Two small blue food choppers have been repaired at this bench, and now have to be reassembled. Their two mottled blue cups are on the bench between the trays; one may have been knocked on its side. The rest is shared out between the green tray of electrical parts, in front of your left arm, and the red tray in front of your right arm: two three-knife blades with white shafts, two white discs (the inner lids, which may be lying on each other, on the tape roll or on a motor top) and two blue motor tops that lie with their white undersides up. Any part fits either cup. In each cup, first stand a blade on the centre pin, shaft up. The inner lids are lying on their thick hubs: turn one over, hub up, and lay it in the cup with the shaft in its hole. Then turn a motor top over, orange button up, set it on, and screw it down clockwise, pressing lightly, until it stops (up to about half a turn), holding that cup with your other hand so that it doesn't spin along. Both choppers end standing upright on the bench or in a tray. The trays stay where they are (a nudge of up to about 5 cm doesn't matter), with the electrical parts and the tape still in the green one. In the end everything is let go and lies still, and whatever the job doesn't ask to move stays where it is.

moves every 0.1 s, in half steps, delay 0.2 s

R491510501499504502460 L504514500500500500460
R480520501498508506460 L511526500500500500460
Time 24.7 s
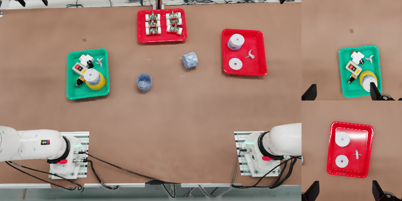C572 R646655409498600506600502503089e646595286 L381647404497600507600503505089e383595282

R452552503493522512460 L525564497498498499460
R422578507490534522460 L539598498498496499460
R392608508485546527468 L558636494499494497474
R376626510480552531478 L570660491499494497483
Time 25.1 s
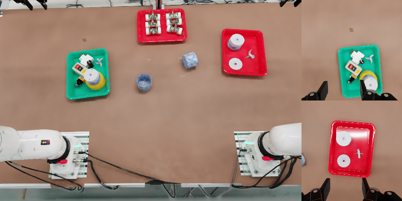C572 R642660409494600503600506495047e645595288 L383654404497600506600503505049e383595282

R370636510477556532493 L573672488497494497495
R368638509473558530500 L574674486497494497500
R370636510471558530500 L573672488497492497500
R370632508470558529500 L573670489498492495500
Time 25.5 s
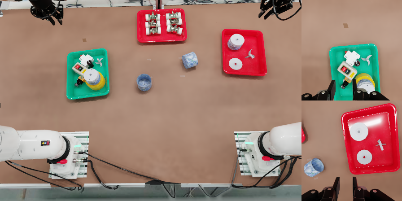C572 R624680411478597496593519468025e644597295 L393679404497600503600503507032e384595283

R370630510466558528500 L573668489498492495500
R370628510464556527500 L572668491498492495500
R370628510461556524500 L570662491497492497500
R371630512459554523500 L569656494497492497500
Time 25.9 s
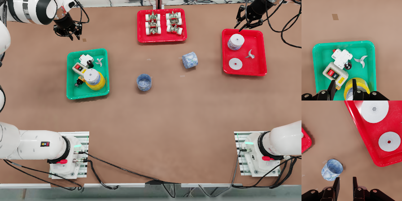C572 R604701412462592488576524440026e642602306 L403705402498600501600501509032e386597290

R370630514455554521500 L557626496499494497500
R369628518455552523500 L543598499
R376616523456546520500 L525556501
R384606528459542518500 L512524502
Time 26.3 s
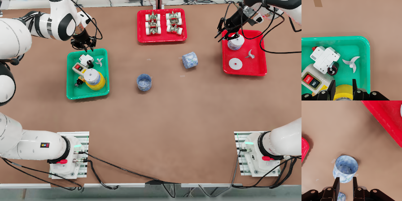C572 R586722411448583481555515418026e639610319 L412727400501600499599500512032e387601299

R410576528467532513500 L503502503
R432550527477524510500 L501492503
R456520524486516508500 L501490503
R472498522493510506500 L501492503
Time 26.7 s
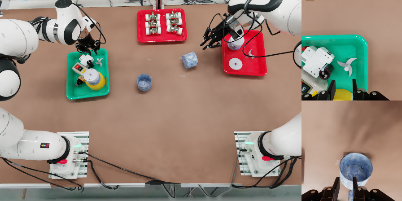C572 R572738412439575475540502408026e636619330 L413732401501600499599499512032e388603303

R483486517497508503500 L500492500
R486484514497506503500 L501492498
R486484509497504503500 L499492497
R486488508 L500494496
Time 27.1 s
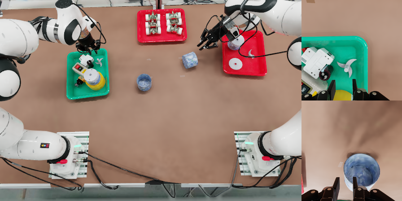C572 R570739413438574476537500407026e635622333 L413731401500600500599500513032e388603303

R488490504 L498498495
R493494502 L498500495
L498502495
L500502496
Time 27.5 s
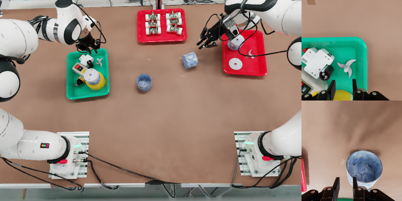C572 R569737414437573476536500407026e635622333 L414730401500600501599500513032e388602302

hold
hold
hold
hold
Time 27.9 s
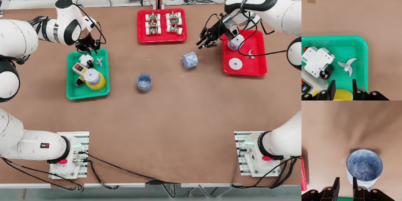C572 R569737414436573475536500407026e635623333 L413730401500600500599500513032e388602302

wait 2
R499512497500502500500 L500510500
R495526496 L499520502
R490546492502504501500 L499536502
R487560491 L500550504
R480560490504504500500 L503560508
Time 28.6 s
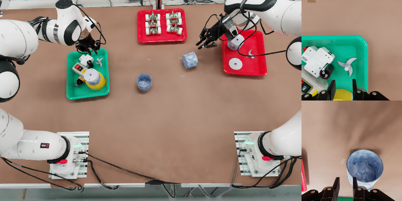C572 R568739414436572475535499406026e635624334 L413731400500600500599500513032e388602302

R477554487 L504568512
R473546485 L503572514
R474540484507498498500 L502572516
R474536484507498498500 L501574515
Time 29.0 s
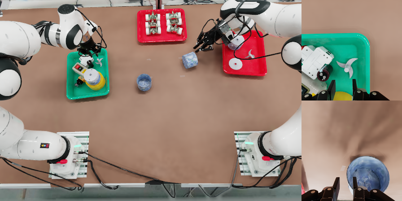C572 R565747413435572476532498405026e633627336 L413738399500600501599500513032e388604305

R473536485507498498500 L501576513
R477532487507498498500 L499570513
R483530489507498498500 L499564513
R490520492506498500500 L498550512
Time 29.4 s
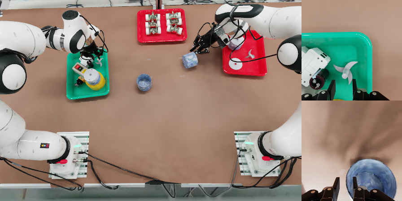C572 R560752411435572476532497405026e632629337 L414747400500600500599500513032e388607310

R498512495506498500500 L497540514
R501506496506498500500 L497528514
R503504499506498500500 L496520516
R503504499506498500475 L499516515
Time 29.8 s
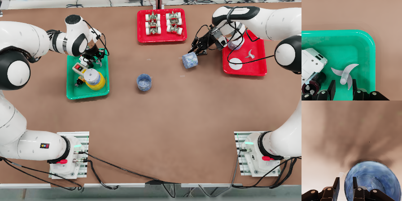C572 R559754410435572476532497405026e631630338 L414751399500600500599500513032e389609313

R503504499506496500475 L499516515
R501504496506498500476 L499516515
R501504496504498500491 L497516514
R502504494503500499495 L499514515
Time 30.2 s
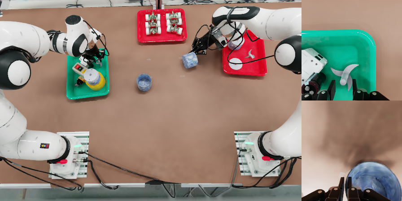C572 R559754411435572477533499406005e631630338 L414752399500600500599500513032e389609313

R505504493501500498495 L499512513
R505504493501500498495 L500508511
R505504493 L502504507
R505504493
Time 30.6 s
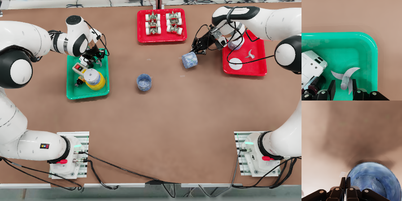C572 R558754411435572477533500406005e631630338 L414754401500600500599500513032e389610315

R505504493 L501496498
R505504493 L499494497
R505506493 L500496496500498500468
R504506495 L498496495500498500468
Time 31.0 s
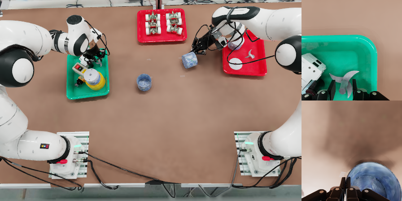C572 R558754411435573478532500405005e631630337 L414754402500600500599500513032e389611316

R503504497 L498496495500498500468
R503504497 L498496495500500500484
R503504497 L500496496500500500489
R503504497 L500496496500500500489
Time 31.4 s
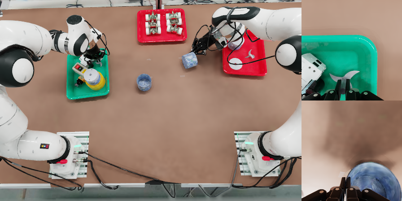C572 R559754411435573478533500405005e631629337 L414754402500600500599500513012e389611315

R505504498 L500496496500500500489
R505504498 L500496496
R503504499 L500496496
R503504499 L500496496
R504504500 L500496496
R504504500 L498498495
R503504499 L500498496
R503504499
R504504500
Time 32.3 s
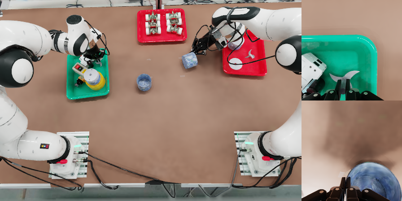C572 R559754411435573478533500405005e631629337 L414753401500600501599500513012e389611315

R504504500
R503504499
R503504499
R503504499
R503504499
R504504500
R503504499
R503504499
R504504500
R504490500
R503476499
R503446499
R503416499
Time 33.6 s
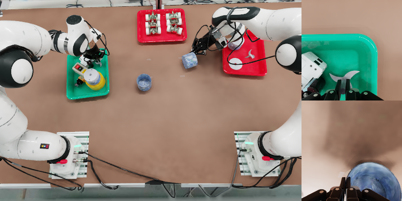C572 R559754410435573478533500405005e631629337 L414753401500600500599500513012e389611315

R494404493503498486495
R488400482508500473495
R473424460514500447495
R460448442522502427495
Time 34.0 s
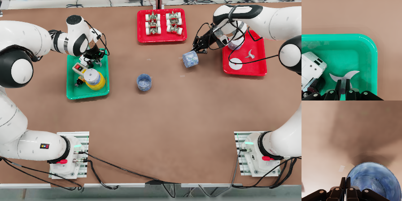C572 R559747410438576479534502406005e629624332 L414753401500600500599500513012e389611315

R448466429527504412495
R443472425531504409495
R446474430533506408495
R454476442535508409495
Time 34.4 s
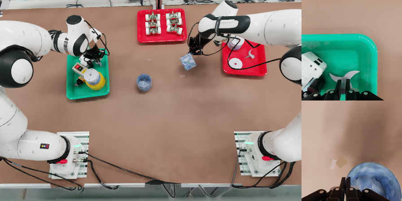C572 R552744400475596489536499407005e618616320 L414753401500600500599500513012e389611315

R460478453537508409495
R463476462538508407495
R457476477540508408495
R449480487544508408495
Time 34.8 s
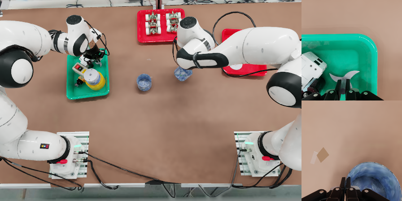C572 R546743384521598505538497407005e602616307 L414753401500600500599500513012e389611315

R449490504541508421495
R453498516537508437495
R466510534530508460495
R480512546524508477495
